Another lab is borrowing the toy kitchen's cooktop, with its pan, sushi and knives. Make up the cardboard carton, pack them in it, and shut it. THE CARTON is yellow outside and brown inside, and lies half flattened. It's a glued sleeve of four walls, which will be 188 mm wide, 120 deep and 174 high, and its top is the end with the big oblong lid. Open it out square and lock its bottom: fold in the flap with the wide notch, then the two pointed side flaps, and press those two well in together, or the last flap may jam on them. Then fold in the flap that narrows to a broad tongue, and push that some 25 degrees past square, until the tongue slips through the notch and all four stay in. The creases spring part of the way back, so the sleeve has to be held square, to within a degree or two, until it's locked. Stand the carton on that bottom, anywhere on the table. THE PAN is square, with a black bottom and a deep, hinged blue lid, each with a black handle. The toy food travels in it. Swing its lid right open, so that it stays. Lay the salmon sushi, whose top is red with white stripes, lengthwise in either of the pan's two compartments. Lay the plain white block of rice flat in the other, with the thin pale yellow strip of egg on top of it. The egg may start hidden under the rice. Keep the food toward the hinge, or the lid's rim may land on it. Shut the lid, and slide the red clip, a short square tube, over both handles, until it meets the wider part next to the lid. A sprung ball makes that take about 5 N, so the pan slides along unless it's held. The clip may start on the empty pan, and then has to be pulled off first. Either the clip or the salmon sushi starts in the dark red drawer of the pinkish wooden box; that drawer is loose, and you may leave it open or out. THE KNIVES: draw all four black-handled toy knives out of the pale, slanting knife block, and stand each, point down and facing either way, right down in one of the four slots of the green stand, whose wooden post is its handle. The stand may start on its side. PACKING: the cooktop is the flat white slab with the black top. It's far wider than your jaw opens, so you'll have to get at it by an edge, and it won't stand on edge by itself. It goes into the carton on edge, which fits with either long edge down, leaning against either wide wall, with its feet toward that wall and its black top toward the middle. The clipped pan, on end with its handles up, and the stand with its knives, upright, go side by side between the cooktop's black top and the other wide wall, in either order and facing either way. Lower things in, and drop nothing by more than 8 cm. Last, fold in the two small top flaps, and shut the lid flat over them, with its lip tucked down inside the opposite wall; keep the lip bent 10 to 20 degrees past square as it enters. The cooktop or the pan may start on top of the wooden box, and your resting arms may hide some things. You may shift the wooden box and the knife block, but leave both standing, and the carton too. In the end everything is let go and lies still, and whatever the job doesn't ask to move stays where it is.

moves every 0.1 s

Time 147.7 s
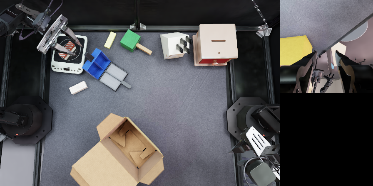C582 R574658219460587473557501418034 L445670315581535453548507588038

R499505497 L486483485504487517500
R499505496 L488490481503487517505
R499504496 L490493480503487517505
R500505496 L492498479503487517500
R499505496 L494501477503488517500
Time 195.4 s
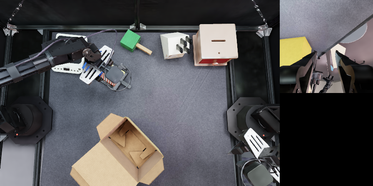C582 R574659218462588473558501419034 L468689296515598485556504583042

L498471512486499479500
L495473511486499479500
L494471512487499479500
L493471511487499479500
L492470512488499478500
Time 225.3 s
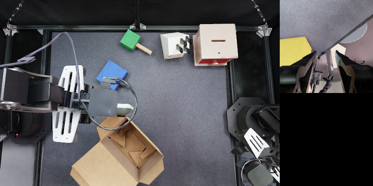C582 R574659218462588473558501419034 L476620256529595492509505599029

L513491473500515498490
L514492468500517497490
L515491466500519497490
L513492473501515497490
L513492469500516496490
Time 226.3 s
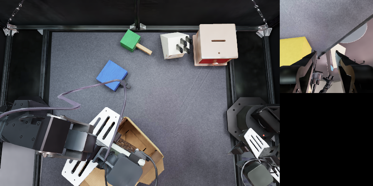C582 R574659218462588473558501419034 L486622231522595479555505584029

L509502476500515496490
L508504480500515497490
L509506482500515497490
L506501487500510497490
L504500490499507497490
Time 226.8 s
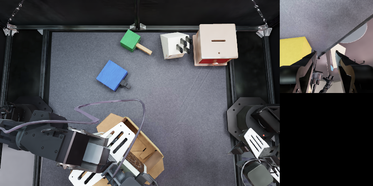C582 R574659218462588473558501419034 L489626225518595476569505572029

L503500491499506496490
L503503492499506497490
L502503493499506497490
L501502493499506497490
L501502494500505498490
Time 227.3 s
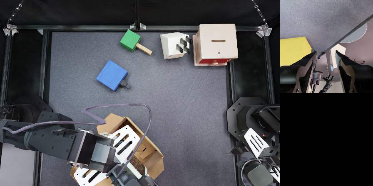C582 R574659218462588473558501419034 L490631223517595475573505568029

L500500494500505497490
L500499493499505497490
L500497494499503497490
L498494495499502497490
L498492495499502497490
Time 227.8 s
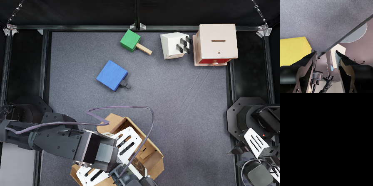C582 R574659218462588473558501419034 L490633223516595474575505565029

L498490495499502497490
L498489496499502497490
L498490496499501497490
L499490496500501496490
L500490497499501496490
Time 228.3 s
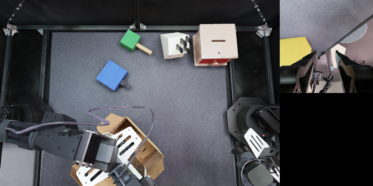C582 R574659218462588473558501419034 L490633223515595474575505565029

L500491496499501497490
L498490496499501497490
L499490496499501497490
L499490496499501496490
L499490496499502496490
L499491495499501497490
L499490496499501497490
L499490496499501497490
L499490497500501497490
L499490496499501496490
L499490496499501496490
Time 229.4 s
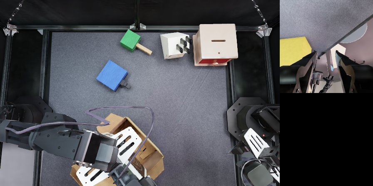C582 R574659218462588473558501419034 L490633223515595474576505565029

L500490497500501496490
L498490496500502497490
L498490496499501497490
L499490496499501497490
L499489496499501496490
L499489496499502496490
L501494493499501496490
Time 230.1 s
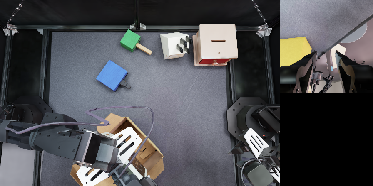C582 R574659218462588473558501419034 L490633223516595474576505565029

L502498491499501497490
L504501489499501497490
L504502490
L503500491
L501498494
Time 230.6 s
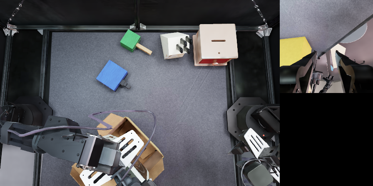C582 R574659218462588473558501419034 L492636221517595474576505565029

L501504496
L501512496
L501515496
L499512495499501497490
L498512496499501495490
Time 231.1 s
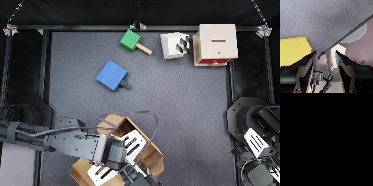C582 R574659218462588473558501419034 L493646220514596474575507566029

L498515496500501493490
L499520495501501493490
L499524494502501493490
L499526493502502492490
L499524493502502492490
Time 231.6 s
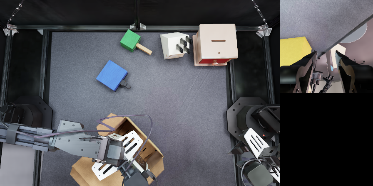C582 R574659218462588473558501419034 L492662220518596477575502566029

L500512494501502493490
L500507495500501494490
L500508495501501494490
L501508496501501494490
L501500495500501494490
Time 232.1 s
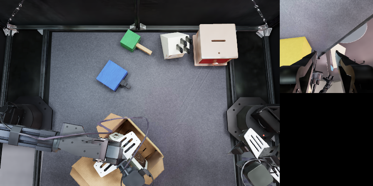C582 R574659218462588473558501419034 L492673219520596479575498567029

L501499496500502495490
L502497496499501495490
L502496496499501496490
L502494496499502496490
L503494496499502496490
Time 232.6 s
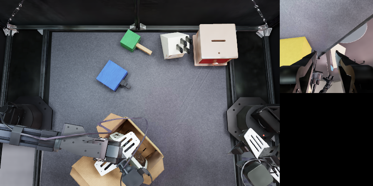C582 R574659218462588473558501419034 L491676219521596479575498566029

L503496496499501496490
L503497496499501496490
L502498496499501497490
L503496496500501497490
L503495496499501497490
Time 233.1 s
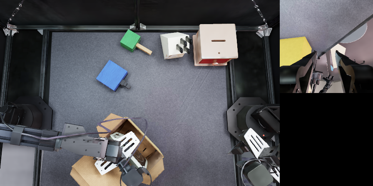C582 R574659218462588473558501419034 L491678219522595479575497566029

L503494496500501497490
L503493496499501497490
L502493497
L502494496
L502494496
L502493496
L503492497500501497490
L503493496
L503493497
L503493496
L504491495499501497490
L503493497500501497490
L502493496
L502493496
L502493495
L503492496
L502493495
L502492496
L503492496499501497490
L503492496499501497490
L502493496
L502493497
L502493497
L502494496
L502494497
L501494497
L501494497
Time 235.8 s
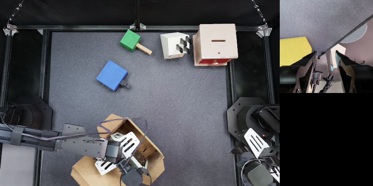C582 R574659218462588473558501419034 L492678219523595479575496566029

L501494497
L502493498
L501493498
L502494499
L501494498
L501494499
R496504511501508500500 L500497499
R491510523502517500500 L500500500500500500490
R490514531503522500500 L498503499
R490515534503524500500 L497506499500500501490
R490514534504523501500 L498506500500500501514
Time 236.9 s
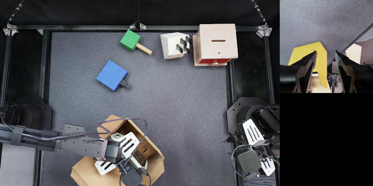C582 R570663228456589486536503407034 L492679219523595479575496566029

R491514534504523502500 L499503500500500501513
R492515533504523502500 L498503499501501501512
R492515534504523502500 L498503500
R493514535504523502500 L497495499
R494514535504523502500 L495488497
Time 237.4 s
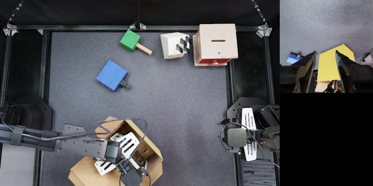C582 R566669242453588506501507400034 L491679218522595479576497565041

R496515535504523501500 L494480495
R498516535504523501500 L496472494
R499515536504523502500 L499464495
R499514536505523502500 L499459497
R501513533505522502500 L499454499499499499500
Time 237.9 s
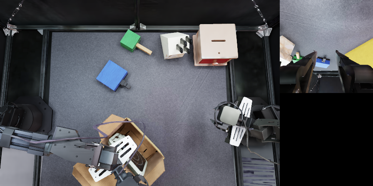C582 R565674257455586526466511407034 L489667217521596479576497565041

R502513530505520501500 L498454501499498499500
R503510524504515501500 L498460501
R504509524503514501500 L490464501499496496500
R505509524503514501500 L481465500498494495500
R504509525504515501500 L477464500497493494500
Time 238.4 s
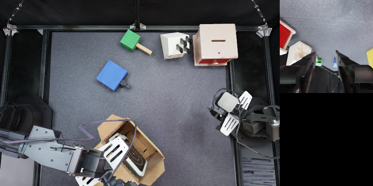C582 R566677267461583539444512418034 L485649217527594478572496569041

R505509524504516502500 L470474500498494497500
R506509525504515502500 L465480499498494498500
R506508525504515502500 L464484499498494499500
R509509526504516501500 L463486498498495499500
R509508525504515501500 L462489499498495500500
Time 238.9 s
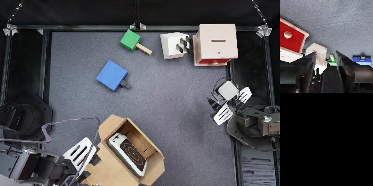C582 R568680277468580551426513434034 L470638216534591476566495575041

R510508524503515502500 L461492499499496500500
R511508524503515502500 L461498500499496500500
R512508524504515502500 L461505499499497501500
R513509524504515501500 L460510499499497501500
R514508523504515501500 L463518500499497501500
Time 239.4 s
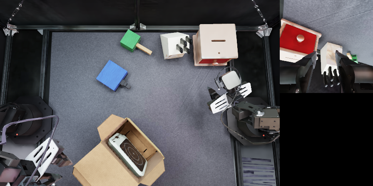C582 R571683287477577560413511453034 L451636215537589474563497578041

R515508522503515502500 L464524501500497502500
R516508522503515502500 L467528503500496502500
R517508520503515502500 L471533503501497503500
R518509519504515502500 L473537504501498503500
R518508517504515503500 L474538505501498503500
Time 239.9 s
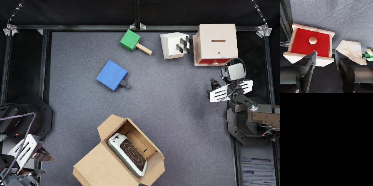C582 R577686295488574566404507474034 L436645217538589473560499580041

R517509516503515503500 L475540506501497503500
R516509516503514503500 L478538506501497503500
R515509514503512502500 L482535505502498504500
R512507511502509502500 L486530504502498504500
R509509512502507501500 L492521503502499503500
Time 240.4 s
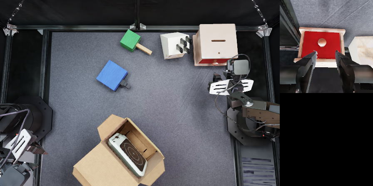C582 R581689300496572569400502492034 L426657218537588472558502581041

R508511512501504500500 L499514502503499503500
R507511512 L502510501503499503500
R506510510501502499500 L503509501503499503500
R505507509 L503509501503499503500
R506507507 L503509502503499503500
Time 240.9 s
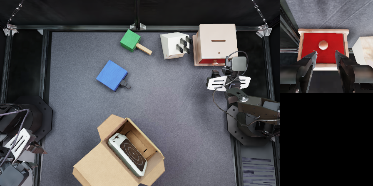C582 R582693305498571570400501495034 L425657219537588471558502581041

R506507507 L503509500503499503500
R506507507501502499500 L503508500503499502500
R505505506 L503510501503499503500
R506504504 L503510500503499503500
R504501502 L503509501503499503500
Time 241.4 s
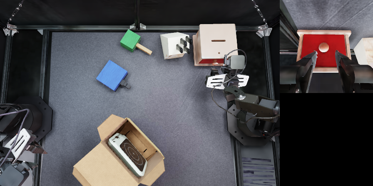C582 R582695307499571570400501496034 L425657219537588471558502581041

R505501501 L503508501503499503500
R505500501 L503508501503499503500
R506501501 L503508501503499503500
R504500501 L503509501503499503500
R505500501 L503508501503499503500
R505500501 L503508501503499503500
R505500501 L503508501503499503500
R505501501 L503508501503499503500
R505500501 L503508501503499503500
R505500501 L503509502503499503500
R505500501 L503509501503499503500
R505499501 L504508501503499502500
R504499501 L504507501503499502500
R506500501 L503509501503499503500
R505500501 L503508501503499503500
R505500501 L503508501503499503500
R505500501 L503508501503499503500
R504500501 L503509502504499503500
R504499501 L503508501503499503500
R505499501 L503509501503499503500
R505500501 L503508501503499503500
R505500501 L504509501503499503500
R504499501 L503509501503499503500
R506504506 L504508501503499502500
R507509510 L504508501503499502500
R508512514 L503508501503499503500
R508513515501501500500 L503508501503499503500
